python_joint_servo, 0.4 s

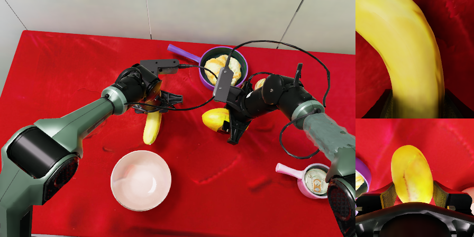R joints 19 113 -74 25 48 -74, 366 -117 105, 5 36 -93, -97 23 4, 58. L joints -30 128 -92 5 50 -38, 399 73 66, 8 -6 -99, 7 -100 7, 37. Camera 73 -12 863, 35 2 -93, 7 -100 0
right.servo_j([0.332, 1.968, -1.296, 0.428, 0.843, -1.299])
right.gripper.move(0.058)
left.servo_j([-0.527, 2.234, -1.614, 0.083, 0.879, -0.669])
left.gripper.move(0.037)

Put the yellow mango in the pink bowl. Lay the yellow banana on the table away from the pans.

right.servo_j([0.490, 1.911, -1.237, 0.365, 0.796, -1.091])
right.gripper.move(0.054)
left.servo_j([-0.427, 2.139, -1.425, 0.090, 0.775, -0.643])
left.gripper.move(0.031)
